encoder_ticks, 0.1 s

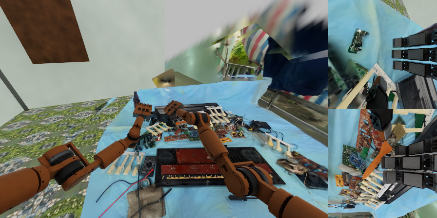R joints 158 -111 -80 -33 -5 28 -46, 762 -91 79, -19 -48 -85, -87 49 -8, 13, tips -138 -57 126, -143 -99 117, -84 -96 111, -64 -122 100. L joints -144 -98 -47 31 -101 27 -99, 814 129 50, -10 7 -99, 72 69 -3, 49, tips -133 61 128, -145 117 126, -119 142 126, -94 166 116. Torso joints 358. Base. Camera 79 0 609, 86 0 -50, 0 -100 -1
3849,788,1133,1674,1986,2366,1527,13,-138,-57,126,-143,-99,117,-84,-96,111,-64,-122,100,408,934,1512,2398,893,2351,922,49,-133,61,128,-145,117,126,-119,142,126,-94,166,116,358,0,0,2048

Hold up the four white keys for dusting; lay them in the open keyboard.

3852,800,1074,1675,2014,2373,1567,11,-138,-58,125,-143,-99,117,-84,-96,111,-63,-121,99,408,934,1512,2398,893,2351,922,49,-132,61,128,-145,116,126,-119,142,126,-93,166,116,358,0,0,2048
